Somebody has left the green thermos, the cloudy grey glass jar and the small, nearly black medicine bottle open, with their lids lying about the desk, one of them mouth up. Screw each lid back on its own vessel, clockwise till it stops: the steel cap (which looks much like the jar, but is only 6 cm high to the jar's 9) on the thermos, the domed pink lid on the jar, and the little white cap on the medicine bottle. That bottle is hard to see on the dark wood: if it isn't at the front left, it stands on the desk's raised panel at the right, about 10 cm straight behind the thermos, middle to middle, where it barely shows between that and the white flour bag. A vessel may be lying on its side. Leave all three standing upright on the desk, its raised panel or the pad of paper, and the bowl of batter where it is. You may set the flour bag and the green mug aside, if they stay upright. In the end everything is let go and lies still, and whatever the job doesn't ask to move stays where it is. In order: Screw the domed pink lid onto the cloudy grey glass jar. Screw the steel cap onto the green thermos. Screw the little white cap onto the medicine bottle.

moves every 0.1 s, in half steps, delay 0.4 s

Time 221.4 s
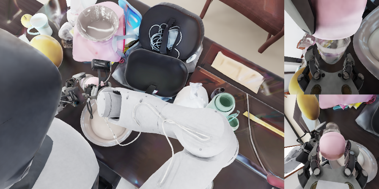C571 R452710330455572552588547511082e536618266 L445724341574520564537568437080e350677247

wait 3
R492510505498500501506
R485520510
R488516503
R489510502e481490515
R492510505e476486515
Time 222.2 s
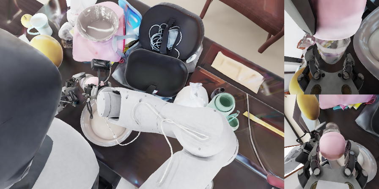C571 R452710330455572552588547511082e536617266 L445724341574520564537568437080e350677246

R493512507
R493512507
R494512506
R494510506e481492512
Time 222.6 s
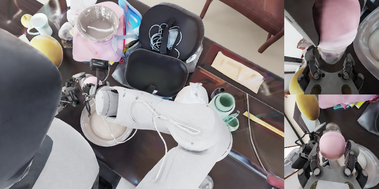C571 R450713332454572552587548510082e533618269 L445724341574520564537568437080e350677246

R496510505e480486513
R496508505
R497508507 L504496500
R497510507 L506494498
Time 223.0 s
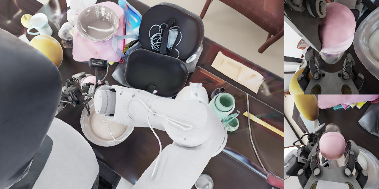C571 R448715333455573552588547510082e531619271 L445724341574520565537568437080e350677246

R499508506 L508492497
R502506503e489492505 L510490496
R501504502e490492504 L510488496
L508490497
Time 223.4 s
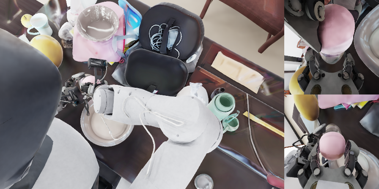C571 R447716334454572552587548511082e527617273 L443725341573521565537568437079e350677246

L508492497
L508492497
L508492497
L508492497
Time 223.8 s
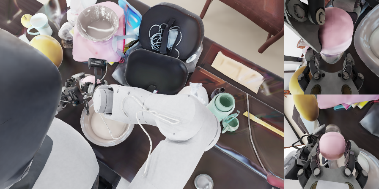C571 R447717335454572552587548510082e526617273 L443725341573521565537568437078e350677246

L508492497
L508492497
L508492497
L508492497
L508492497
R500502500481528519500 L508492497
R500502500464556540500 L508492497
R500500500457566549500 L504494500
R500500500459568550500e527542483 L503496501
R497500499476540530500e508516495
R499502498494508506500
hold
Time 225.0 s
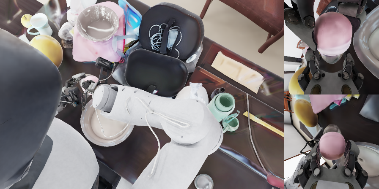C571 R447717334455573551576561479082e530622272 L444724341574520565537568437078e350677246

hold
R497500499483524518500
R497500499469550537500
R497502499463558543500
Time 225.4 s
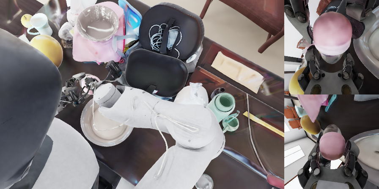C571 R448717334455573551557568454082e533626270 L444724341573520565537568437078e350677246

R496502498463558543500e507518493
R497500499463558543507e502508496
R499500498465556539500
R496500498465558542500
R496500498463558543500e502510496
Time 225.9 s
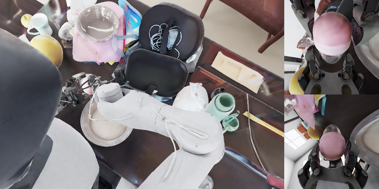C571 R447717334455573551519563425083e536634267 L444724341573520565537568437078e350677246

R497500499465556542500e498496501
R498500501465556539500
R499498498481532522515
R500496496495508508513
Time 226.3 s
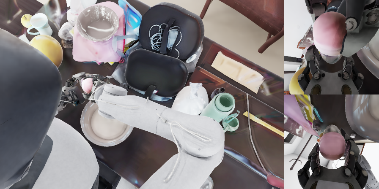C571 R447717333455573551466538414083e538637265 L444724341574520565537568437078e350677246

R503492493499500503509e501478502 L495504503
R505488492e503474501 L490510504
R504492495521468477500 L490508504
R500498496540436455500 L494506502
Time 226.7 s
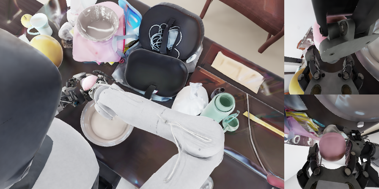C571 R447717333455573551436513424092e538637265 L446723340574519564537568437078e350677246

R501500497546426447500 L496504500
R501500497545426448500e442408535 L497504499
R497504499526458469500e453436527
R498508504507490488500
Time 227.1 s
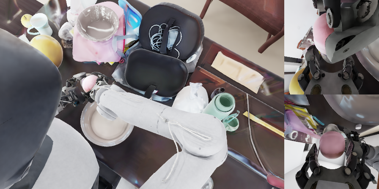C571 R448716333454573551450526418097e537631267 L445723341574519564537568437078e350677246

R495508503
R497506502
R497504499498500501495
R499502498498498501495e490490504
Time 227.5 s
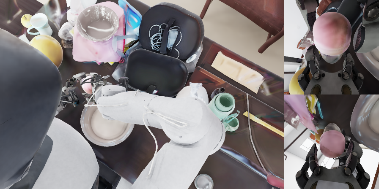C571 R448716333454573551494555417097e529617272 L445724341574520564537568437078e350677246

R499502498500498500494e490490504
R501500502502500499494
R499500498500500500494
R496500498500500500494
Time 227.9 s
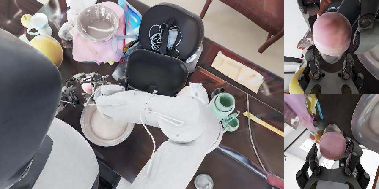C571 R447717333455573551494555416095e528618273 L445724341574520564537568437078e350677246

R499500498500500500494
R499500498500500500494
R499500498500500500494
R499500498500500500495
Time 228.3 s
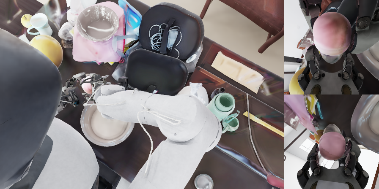C571 R447717334455573551495555417087e527617273 L445724341574520564537568437078e350677246

R499500498500500500495
R499500498486520516507
R499500498473540529500
R501500502469548534500
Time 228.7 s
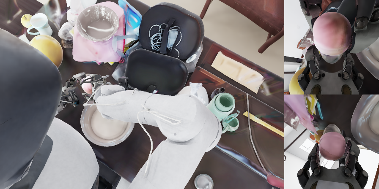C571 R447717334455573551495555417084e527617273 L445724341574520564537568437078e350677246

R501500502469550537507
R503502501469550537500
R503504501469550534500
R502502499481530519517
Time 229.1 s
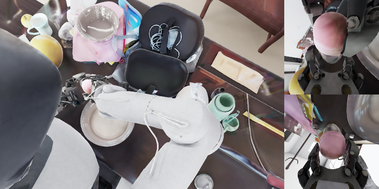C571 R447717333455573551472542414083e530621272 L445724341574520565537568437078e350677246

R500502500494508506517 L503496501
R501502502500500500511
hold
R504500502
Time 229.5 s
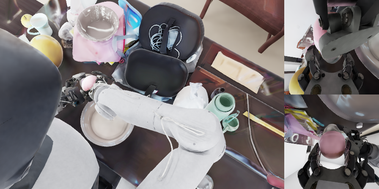C571 R447717333454573551439516422082e535630268 L444724341574520565537568437078e350677246

R504500502
R504500502
R504500502519470478500
R501500502540438455500
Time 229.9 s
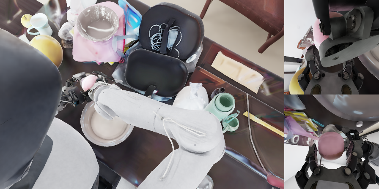C571 R446717333454573550436512424098e535630268 L445724341574520565537568437078e350677246

R501500502527458468500
R502502499506488491500
hold
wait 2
R519480488
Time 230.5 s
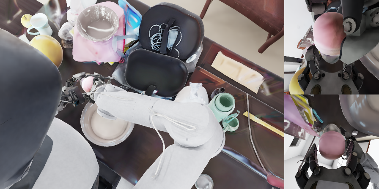C571 R447717333454573551463536415098e532624271 L445724341574520565537568437078e350677246

R537458476
R530468483
R536480479499496498508 L495506503499500498490
R548484464497488495508 L490512506497500495490
R563478462498488494505 L485518510495500496490
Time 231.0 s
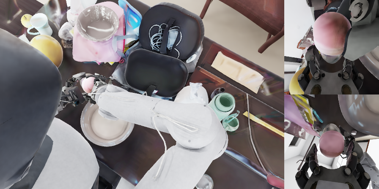C571 R449715332454573550464536414098e534622269 L445724341574520565537568437078e350677247

R541484479500494496500 L488512508
R542494476500492496500 L488508508495498496490
R549500462496484493500 L485508507492498491490
R564500459495482492500 L481512507489498490490
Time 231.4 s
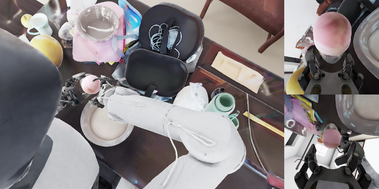C571 R457710326453575547470536412105e539615262 L444725341574519564539566435078e350678247

R543496477500490496500e521490465 L487508506494498494490
R543500477498490494500e519494467 L487508506494498494490
R549506462496482493500 L487508506490498492490
R562504460496480493500 L484510508490498492490
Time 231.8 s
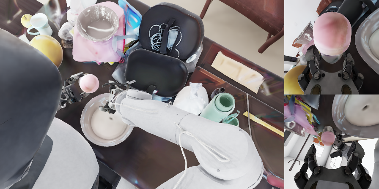C571 R465709320452577542478535409105e543611255 L442726342575519564542561433078e350678248

R542502476497490495500 L489506505494498494490
R542504480498490494500 L489506505494498494490
R551508465497480492500 L486506504490498492490
R565510461496480490500 L483508506489498490490
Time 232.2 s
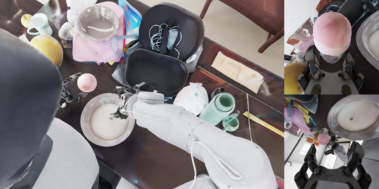C571 R476710312451581532494534406105e548608248 L440728343575519563547553429078e349678248

R539504480498490494500 L489506505494498494490
R538504478498490494500 L489506505494498494490
R548506464497482492500 L487504506490498492490
R562510460496480490500 L483506506489498490490
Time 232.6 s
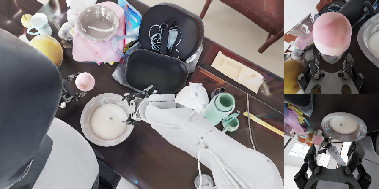C571 R486711305451584524508532405105e549605242 L438729344576518563550545426078e349678248

R538504478498490494500 L489504505494500494490
R537504476498490494500 L489504505494500494490
R547508463497482492500 L487502506490500492490
R558512458496480490500 L484504505490498492490
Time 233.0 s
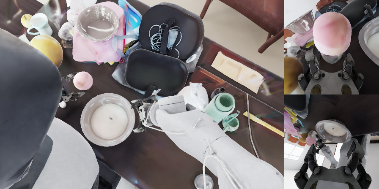C571 R495713298453587516521529407105e550603238 L436730344576518563554537424078e349678249

R539506475498488494500 L489502505495498496490
R538506474501490494500e507500477 L490502504494500494490
R546508461502482492500e508500471 L488500503489500490490
R554510454499480491500 L485500507489500490490
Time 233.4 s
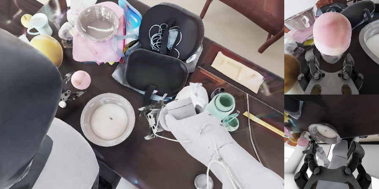C571 R504714292457590509534526410105e551602234 L434730345577517561556529422078e349678249

R532504472498488494500 L489500505494500494490
R535506473500490493500 L489502505494500494490
R546510461502482492500 L489502505490500492490
R551512450501480490500 L485502507490500492490
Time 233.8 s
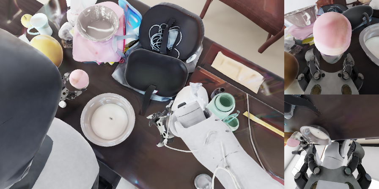C571 R512716286461592505544524414105e552601230 L433730345578517561557521421078e348678249

R532506468500488493500 L489500505494500494490
R532506468501488494500 L489504505494498494490
R541510457502482492500 L489508505490500492490
R550512449501482490500 L487510506489500490490
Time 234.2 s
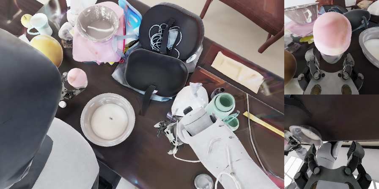C571 R523718277467594500558521421105e552599226 L431730346579516559558511419078e348678250

R529506467501488494500e504502473 L490504506494500494490
R529506467501488494500e504504469 L493508504
R537510457504482491500 L495512503499500498490
R546512449504482491500 L494516502
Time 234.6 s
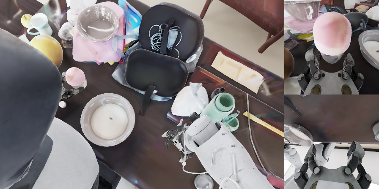C571 R532720270473596498568517429105e552598222 L430731346580515558558502419078e347678251

R526506469501490494500 L496510500
R529506467503490493500 L500508500
R540510458505480490500 L500508500
R546514447504480491500 L500512500
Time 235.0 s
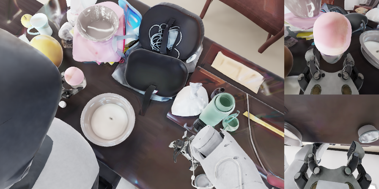C571 R540722262480598497578514438105e552597217 L428733347580514558558499419078e348679252

R526508469501490494500e499500477 L497508499
R529508467503490493500e500502474 L497506499
R539512461505482492500 L498506501
R541514452504484491500 L500508500
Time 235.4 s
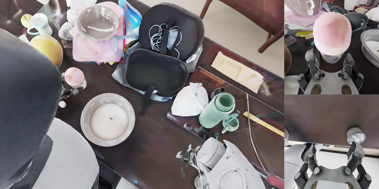C571 R548724254487599497585510449105e551595213 L428735347580514558558499419078e348680253

R529508467503490493500 L500506500
R522510474502492496500 L499504498
R520516480502492496500 L498504501
R519516478500494496500
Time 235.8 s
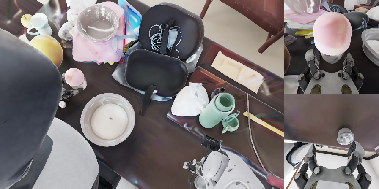C571 R555726246493600498591505459105e551595209 L428736347580514558558499419078e348680254

R513514482501494497500
R510510486502494499500e502508489 L499502498
R509508487
R506506491502498499500
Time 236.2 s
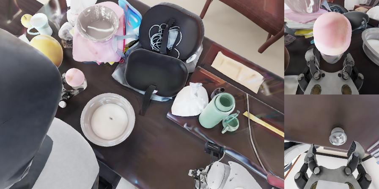C571 R561729241497600499594502465105e551595207 L428737347580514558558499419078e348680254

R506506494
R505506492501498497500 L500502500
R506506494
R502506492500498500500 L500502500
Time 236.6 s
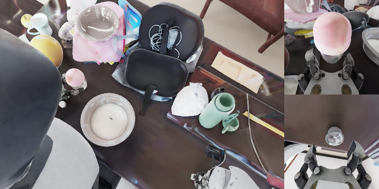C571 R563731238499600500595501469105e551596206 L428737347580514558558499419078e348680254

R501504494
R501502497
hold
hold
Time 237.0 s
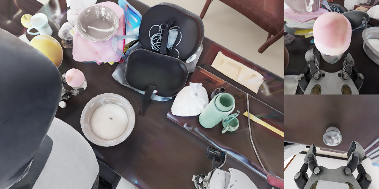C571 R564731237501600500595500470105e551597206 L428737347580514558558499419078e348680254

hold
R497516499 L500500500499500498536
R497530499 L500500500499500498536
R496538498 L500500500498500501530
R496538498 L499502498498500501511
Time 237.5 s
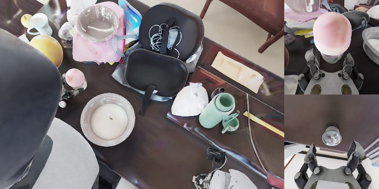C571 R565732237501600500596500471105e551597206 L428737347580514558558499419078e348681254

R496532498
R496526498
R497520499
R497516499
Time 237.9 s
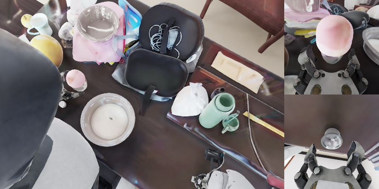C571 R565737236501600501596500471105e553601206 L428737347580514558558499419111e348681254

R498510501500500500460
R500504500500500500460
R501500502500500500460
R501500502500500500460
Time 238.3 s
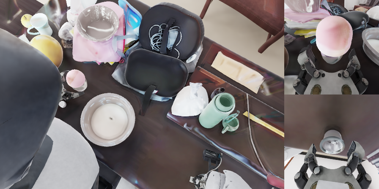C571 R564742236500600500596500471105e555606207 L428737347581514558558499419112e348681254

R501500502500500500460
R500500500500500500460
R500500500500500500460
R494472506504498500490 L476496485
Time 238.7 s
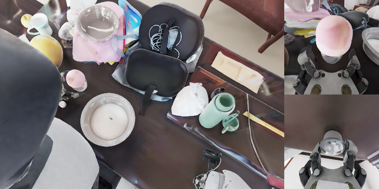C571 R564743236500600500596500471072e556607207 L428737347581514558558498419112e348680254

R489446509508498502490 L452490466
R494458509506498501490e484468479 L462496474
R489474516511496502490e488482474 L471488469496502500500
R471478526521492508490 L465476456494506499500
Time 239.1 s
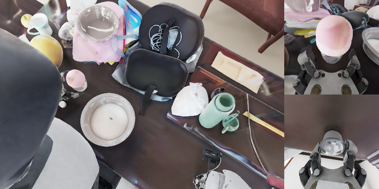C571 R564742236500600501596500471072e555606206 L428737346581514558558498419112e348680254

R465476527524492508490 L457474447493508500500
R463476528526492507490 L482466450485514502494
R458478534530490509490 L509454451479520501494
R467484523520494509490 L514458467486516500500
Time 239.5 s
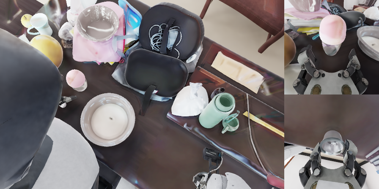C571 R561735239498600509596504474072e552600202 L420735340581515556557497418112e343674250

R469486522520494509490 L522462472484516501500
R461484532530490509490 L533454467478520502500
R469490522520494506490 L526460478486516500500
R469490522519494507490 L529462479487516499500
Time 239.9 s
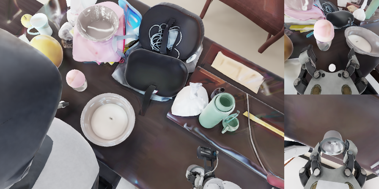C571 R554731245491596527597515482072e550598198 L418727330587521545548487413107e336664247

R459484533528490511490 L539460472479520501500
R468490520521494508490 L533464481486516500500e469482541
R467488523521494508490 L533464481486518500500e466482555
R456482535530490509490 L545462471478524502500
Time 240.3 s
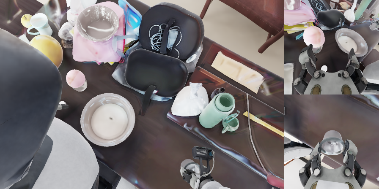C571 R548728251484590542597522491072e550599194 L423720324591527531538475411107e331659249

R467488523520494509490 L536468479486516500500
R466486524520496509490 L537468483486516500500
R457478537531492508490 L546464480478522502500
R446474542535490511490e504546469 L557454482478528502500
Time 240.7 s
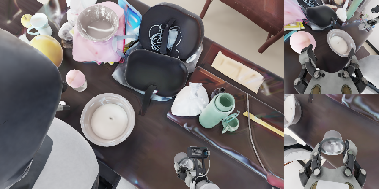C571 R541725257476579556596528502072e550602191 L430713320594532515527462411107e326656257

R444474543534490512490 L557460482478528502500
R467482530521494508490 L537476491488518500500
R468482528520494506490 L534480495488518500500
R458472539530492507490 L542480492479522504500
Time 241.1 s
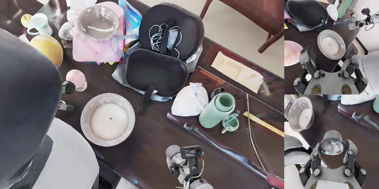C571 R534722263469568567594532512072e551606188 L437707316594533500517451414107e322656268

R464478530523494507490 L534480497488518503500
R466478532520496506490 L535484499488516503500
R457468540528492506490 L543484496482520505500
R462472534523494507490 L537484502488518503500
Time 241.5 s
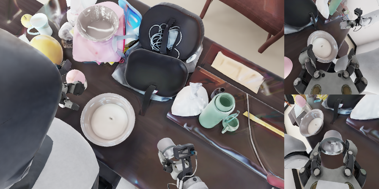C571 R524717270460550577591533526072e551615183 L447700313592533477503438422107e323659288

R464472533523496507490 L537484505489518502500
R455466538530494507490 L544484502483520504500
R461470535525494505490 L541484505487516501500
R462470536523494507490 L541484505487516501500
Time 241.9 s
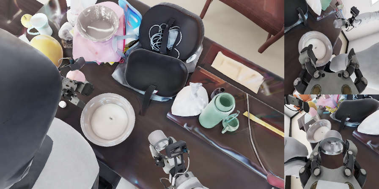C571 R516712277454534582588532536072e551625180 L454697312586532461495429430107e330663303

R457464540528494506490 L544486502482520505500
R462466536525496505490 L543484504485518502500
R460466538526496507490 L542484502487516501500
R457464540528494506490 L543486501483518504500
